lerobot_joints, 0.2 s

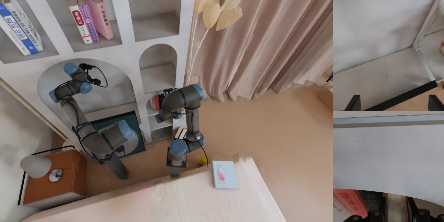R joints -60 -110 -139 26 85 6, 557 -165 903, 70 28 -66, 37 -93 -1, 29. L joints -46 -54 -111 -84 73 40, 373 375 1215, 46 1 -89, 2 -100 0, 88. Camera -476 -264 2142, 57 5 -82, 9 -100 0
{"right_j1.pos": -59.7, "right_j2.pos": -110.1, "right_j3.pos": -138.7, "right_j4.pos": 26.2, "right_j5.pos": 84.7, "right_j6.pos": 6.1, "right_grip.pos": 34, "left_j1.pos": -45.6, "left_j2.pos": -54.0, "left_j3.pos": -111.0, "left_j4.pos": -84.5, "left_j5.pos": 73.1, "left_j6.pos": 40.0, "left_grip.pos": 100}

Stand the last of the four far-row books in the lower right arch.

{"right_j1.pos": -59.7, "right_j2.pos": -111.5, "right_j3.pos": -138.8, "right_j4.pos": 27.6, "right_j5.pos": 84.7, "right_j6.pos": 6.1, "right_grip.pos": 0, "left_j1.pos": -45.6, "left_j2.pos": -54.0, "left_j3.pos": -111.0, "left_j4.pos": -84.5, "left_j5.pos": 73.1, "left_j6.pos": 40.0, "left_grip.pos": 100}
